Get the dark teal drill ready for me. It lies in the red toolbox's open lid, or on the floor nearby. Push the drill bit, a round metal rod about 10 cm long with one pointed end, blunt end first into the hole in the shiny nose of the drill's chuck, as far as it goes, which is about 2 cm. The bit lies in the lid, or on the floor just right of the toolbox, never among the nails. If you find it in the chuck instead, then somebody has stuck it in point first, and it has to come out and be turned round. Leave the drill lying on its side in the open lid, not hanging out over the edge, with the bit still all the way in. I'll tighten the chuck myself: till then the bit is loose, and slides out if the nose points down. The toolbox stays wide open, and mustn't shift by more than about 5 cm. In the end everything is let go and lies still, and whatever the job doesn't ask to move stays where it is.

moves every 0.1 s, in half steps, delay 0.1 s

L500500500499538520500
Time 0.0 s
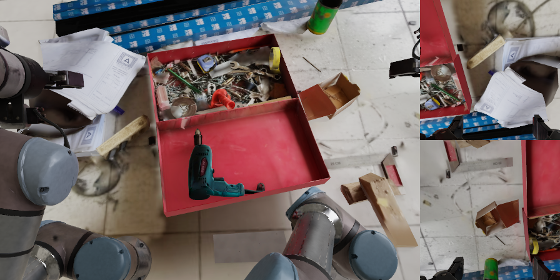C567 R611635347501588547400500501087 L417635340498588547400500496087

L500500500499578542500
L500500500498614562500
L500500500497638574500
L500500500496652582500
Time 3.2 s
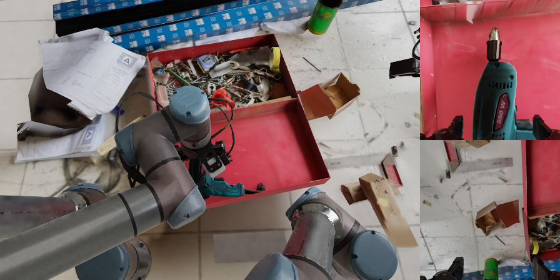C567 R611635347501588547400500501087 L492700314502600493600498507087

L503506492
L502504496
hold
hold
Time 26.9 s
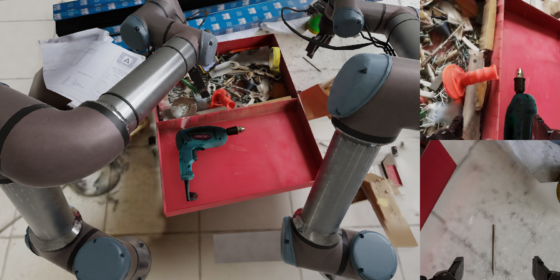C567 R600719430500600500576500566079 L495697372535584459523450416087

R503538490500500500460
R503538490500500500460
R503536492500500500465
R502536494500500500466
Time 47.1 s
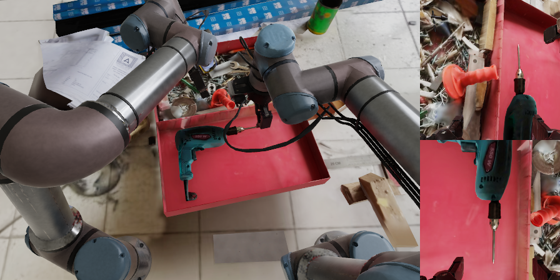C567 R534692351501600501480499598087 L495697372535584459523450416087

hold
hold
hold
hold
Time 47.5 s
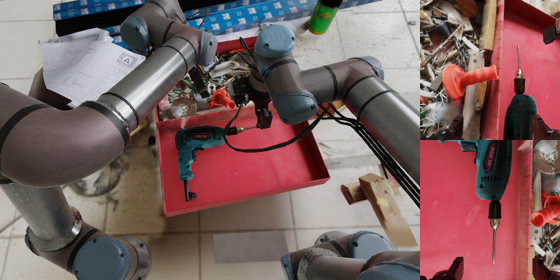C567 R534693351501600501480500598087 L495697372535584459523450416087

done
